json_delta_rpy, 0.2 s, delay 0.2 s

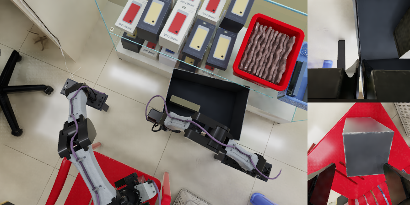R 302 -18 46, -19 30 -94, 66 74 10, 86. L -56 84 -155, -12 20 -97, -99 -13 10, 5. Camera 63 -20 975, -16 -7 -99, -39 92 0

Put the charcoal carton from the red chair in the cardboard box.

{"right": {"position": {"x": 2.1, "y": 2.5, "z": -7.7}, "rotation": {"roll": -1.2, "pitch": 1.1, "yaw": 0.0}, "grip": 1.00}, "left": {"grip": 0.00}}
